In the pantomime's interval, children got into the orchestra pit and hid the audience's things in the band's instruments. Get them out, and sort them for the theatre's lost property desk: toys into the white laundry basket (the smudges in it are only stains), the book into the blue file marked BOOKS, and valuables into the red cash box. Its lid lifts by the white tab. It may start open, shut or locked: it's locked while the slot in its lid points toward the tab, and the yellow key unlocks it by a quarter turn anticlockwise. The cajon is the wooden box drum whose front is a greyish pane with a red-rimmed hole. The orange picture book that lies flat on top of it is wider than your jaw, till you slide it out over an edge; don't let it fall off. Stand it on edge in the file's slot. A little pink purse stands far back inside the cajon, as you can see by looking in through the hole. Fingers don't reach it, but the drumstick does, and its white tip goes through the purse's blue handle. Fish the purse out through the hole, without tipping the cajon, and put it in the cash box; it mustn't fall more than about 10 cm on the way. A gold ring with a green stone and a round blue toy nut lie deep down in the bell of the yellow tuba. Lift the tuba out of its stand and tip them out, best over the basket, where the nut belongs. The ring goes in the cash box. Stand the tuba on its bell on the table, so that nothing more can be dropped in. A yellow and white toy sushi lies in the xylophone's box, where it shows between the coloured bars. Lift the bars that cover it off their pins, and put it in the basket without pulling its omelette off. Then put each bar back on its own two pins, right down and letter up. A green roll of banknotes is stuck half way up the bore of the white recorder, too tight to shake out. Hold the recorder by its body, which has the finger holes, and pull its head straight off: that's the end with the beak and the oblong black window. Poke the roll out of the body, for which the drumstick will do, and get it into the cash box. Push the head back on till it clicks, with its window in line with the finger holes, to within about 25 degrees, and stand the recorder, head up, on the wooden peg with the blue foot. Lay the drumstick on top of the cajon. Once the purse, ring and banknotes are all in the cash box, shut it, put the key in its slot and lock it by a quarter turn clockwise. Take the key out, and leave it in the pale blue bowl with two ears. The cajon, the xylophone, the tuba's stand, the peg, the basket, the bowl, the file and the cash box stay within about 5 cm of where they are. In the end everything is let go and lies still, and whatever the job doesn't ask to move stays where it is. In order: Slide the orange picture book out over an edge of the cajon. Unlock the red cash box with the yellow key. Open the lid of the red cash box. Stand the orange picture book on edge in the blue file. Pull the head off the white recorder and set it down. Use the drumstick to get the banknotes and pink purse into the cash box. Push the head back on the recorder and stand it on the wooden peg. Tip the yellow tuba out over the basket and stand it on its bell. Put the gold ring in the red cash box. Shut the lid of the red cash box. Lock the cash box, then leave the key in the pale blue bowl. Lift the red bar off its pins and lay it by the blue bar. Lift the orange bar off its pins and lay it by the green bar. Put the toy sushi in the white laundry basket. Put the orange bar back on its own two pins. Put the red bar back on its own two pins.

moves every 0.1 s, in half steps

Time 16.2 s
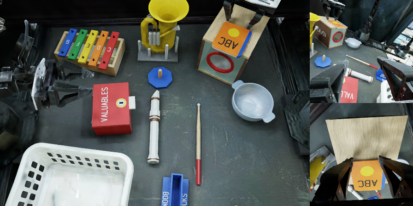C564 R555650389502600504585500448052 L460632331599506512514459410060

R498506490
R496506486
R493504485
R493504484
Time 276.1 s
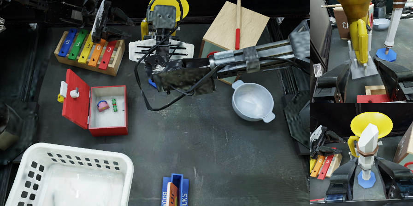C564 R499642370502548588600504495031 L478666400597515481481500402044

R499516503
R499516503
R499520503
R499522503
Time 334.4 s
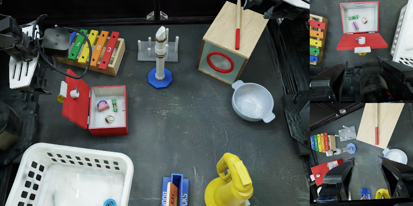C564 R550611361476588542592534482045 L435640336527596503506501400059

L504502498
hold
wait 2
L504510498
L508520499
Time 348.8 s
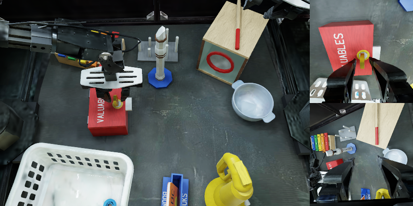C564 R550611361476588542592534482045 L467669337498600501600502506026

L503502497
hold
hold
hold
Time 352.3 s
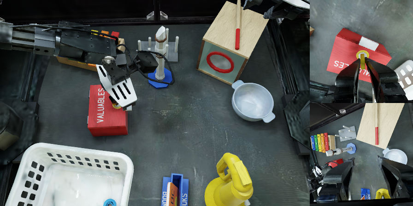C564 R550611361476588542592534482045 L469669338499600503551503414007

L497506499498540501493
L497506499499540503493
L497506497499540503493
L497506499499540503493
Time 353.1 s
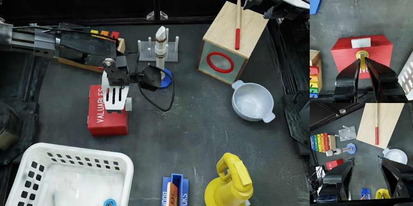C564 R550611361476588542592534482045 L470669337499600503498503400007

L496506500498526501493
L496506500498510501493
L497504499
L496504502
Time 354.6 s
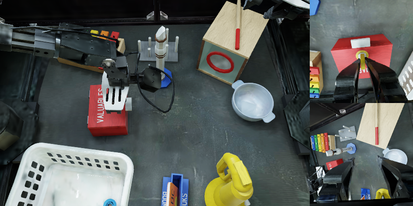C564 R550611361476588542592534482045 L470669337499600503501503400007

L507476501499494498493
L505466502
L505460502
L500448500
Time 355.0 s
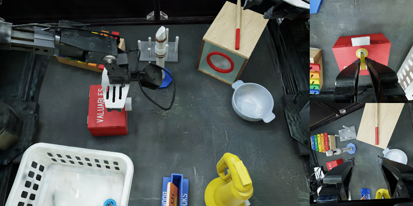C564 R550611361476588542592534482045 L470666337497600502502502400007

L497438499499498498493
L500452500
L504468500
L509482500499500494493
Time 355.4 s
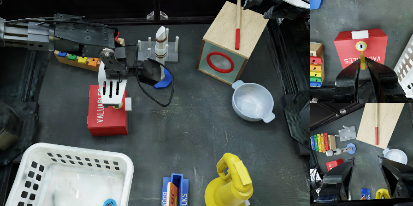C564 R550611361476588542592534482045 L468661337495600502502502400007

L510484502499498492493
L510484502499500494493
L508484503499500494493
L508488503
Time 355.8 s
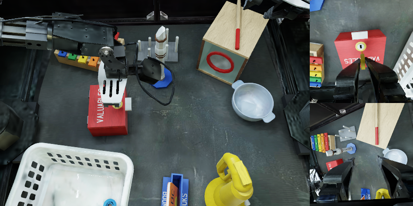C564 R550611361476588542592534482045 L469659336497600502502502400007

L503494503
hold
hold
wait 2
L523494503502498495493
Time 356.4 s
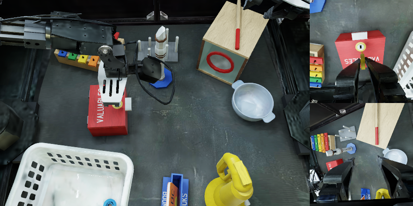C564 R550611361476588542592534482045 L470658336499600502502502400007

L545488504501498488493
L570488504501498482493
L580494502501498482493
L584496502503498481493
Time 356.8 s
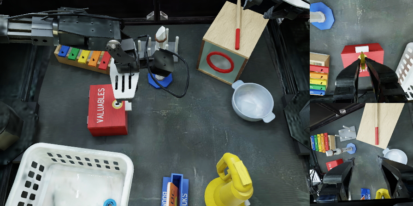C564 R550611361476588542592534482045 L481655338510599503503503400007

L561500499501498487493
L563502498501498487493
L574506498500498485493
L585506499500498480493
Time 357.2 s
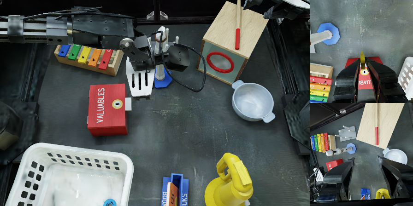C564 R550611361476588542592534482045 L493655339519598504505503400007

L562506496501498487493
L564508496501498487493
L575510495502498484493
L587508494502500479493
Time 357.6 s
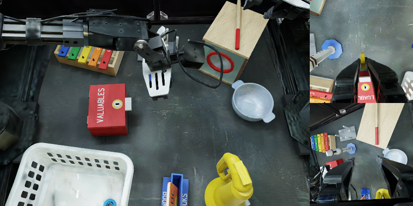C564 R550611361476588542592534482045 L505656340529596505507503400007

L561508495501500487493
L563508494500500485493
L573508496501498482493
L586510497502498479493
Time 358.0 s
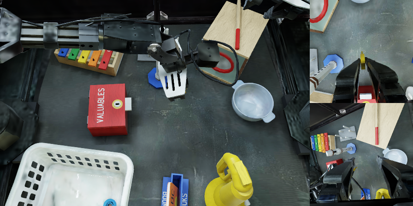C564 R550611361476588542592534482045 L516657341538592506508503400007

L564506491502500484493
L563508494502500484493
L576506493500500480493
L586508497501498478493
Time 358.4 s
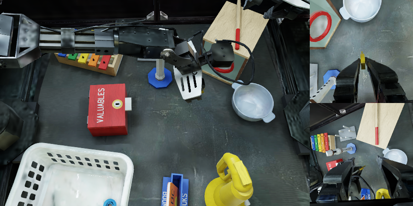C564 R550611361476588542592534482045 L528658342548588507509503400007

L563504494501498482493
L564504491501500482493
L575504491501500478493
L586506492502498475493
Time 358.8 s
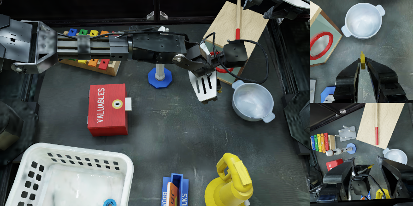C564 R550611361476588542592534482045 L540660342557581508511503401007

L562506492501500482493
L563504489500500480493
L576502493500500476493
L586506492500500471493
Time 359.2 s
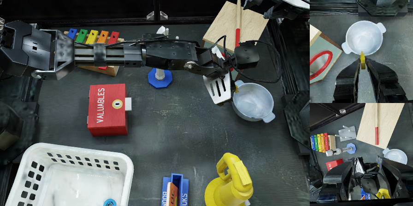C564 R550611361476588542592534482045 L550661343565575509512502401007

L562502492502500479493
L561502490501500478493
L563502489502500475493
L564502491502500475493
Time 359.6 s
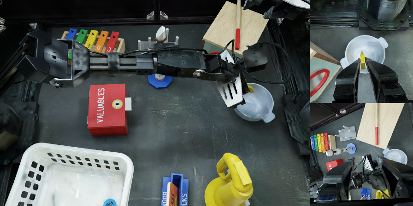C564 R550611361476588542592534482045 L562664344576565511513501401007

L554500489502502479493
L541496488502502484493
L524502489500500489493
L512506488499500494493
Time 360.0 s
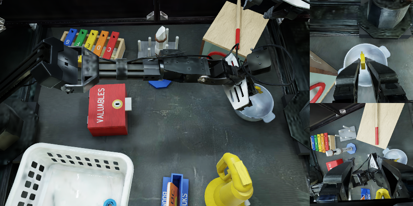C564 R550611361476588542592534482045 L568666344580559511514501401007

L508508488
L505510487
L502510486
L502512486
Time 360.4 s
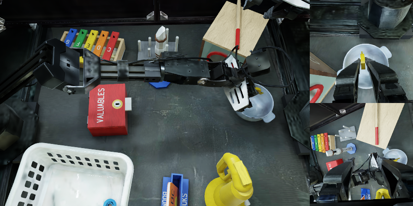C564 R550611361476588542592534482045 L568668344581558512514501401007

L501520487
L501516487
L501510487
L498504486
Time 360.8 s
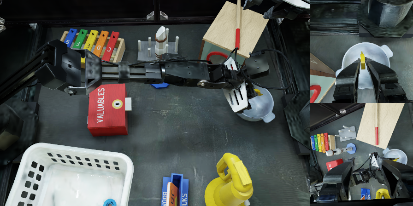C564 R550611361476588542592534482045 L568670344581558512514501401007

L498502486
L501500487
L501498487
L501496488
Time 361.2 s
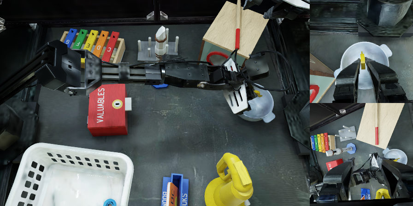C564 R550611361476588542592534482045 L568670343581558511513501401007

L501496493
L499496498
hold
L501494502
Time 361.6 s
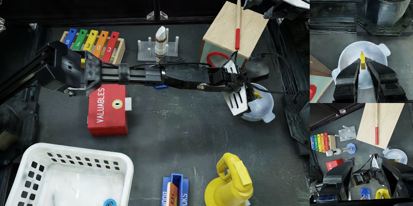C564 R550611361476588542592534482045 L568671342581558511513501401007

L501496502
L501492502
L501496502
L501492502
L501496502
L501496502
L501496502
L500496500
L501496502
L500496500
L500496500
L501496502
L501496502
L500496500
L501496502
L504492498
L506490499
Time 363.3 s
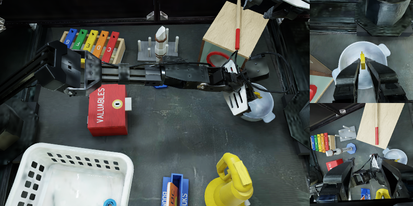C564 R550611361476588542592534482045 L568670342581558511513501401007

L506496499500500504493
L503512503500502509493
L502522499500502509493
L500540500500500511493
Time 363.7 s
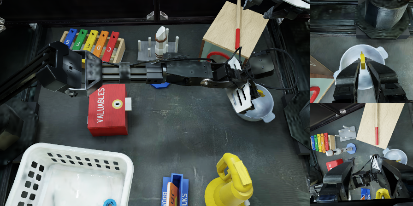C564 R550611361476588542592534482045 L569667342579560510512500401007

L500546500499500513493
L499544503501500513493
L498544501499500513493
L500542500499502512493
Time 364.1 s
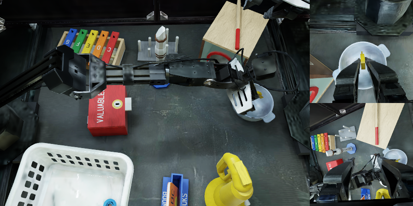C564 R550611361476588542592534482045 L569670342576564510513501401007

L500540500500502511493
L500540500500500509493
L498542501500500511493
L498538501501500508493
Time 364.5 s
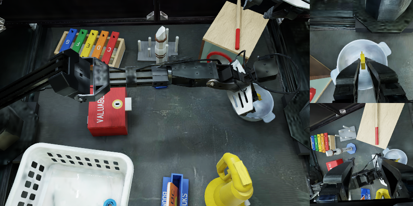C564 R550611361476588542592534482045 L569673342574567510512501401007

L498536501
L497538499
L496544502500500504493
L494552501499500507493
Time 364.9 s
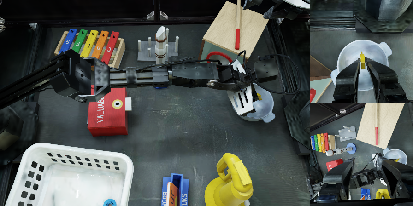C564 R550611361476588542592534482045 L570673342574567510512502401007

L491556500498500510493
L490556498500500509493
L491548500500500509493
L493542499499500507493
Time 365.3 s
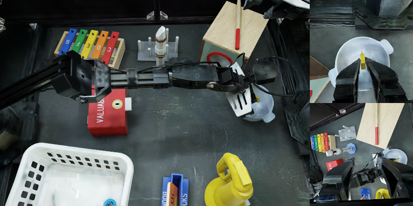C564 R550611361476588542592534482045 L569676342573568510512501401007

L492542501499500507493
L494538501
L494538501
L494536501
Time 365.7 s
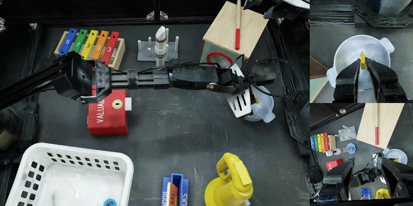C564 R550611361476588542592534482045 L569677342572569509512501401007

L496528502
L496518502
L498508501
hold
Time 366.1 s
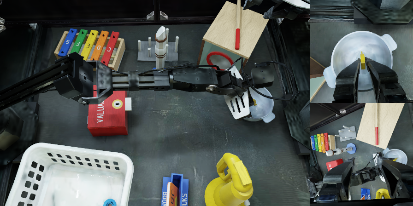C564 R550611361476588542592534482045 L569680342571570509512501401007

L499502503502500499514
L499502503502500499512
L501498502500500500508
L503492501
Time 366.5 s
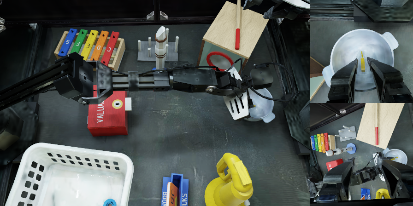C564 R550611361476588542592534482045 L568681342570570509512501401018

L502494499
L503496501
L503496501
hold
hold
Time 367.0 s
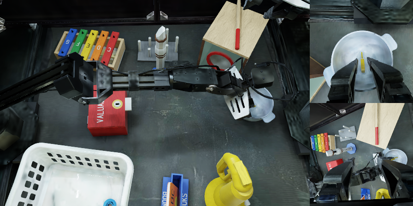C564 R550611361476588542592534482045 L569681342571570509512501401018

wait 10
L494476501
L491454500
L472414497
L458376495499496498500
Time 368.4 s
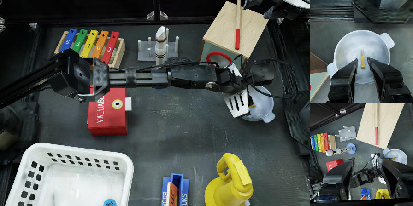C564 R550611361476588542592534482045 L567678342570571509512501401018

L439388492497492499500
L427422489496488502500
L431452487497488503500
L426468482497488503505
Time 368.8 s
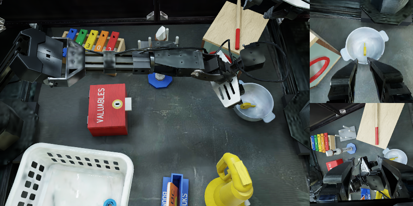C564 R550611361476588542592534482045 L554663343567573514521499402018

L422474478497488503505
L416478474497488503500
L435484477499494503500
L434486479499494503500
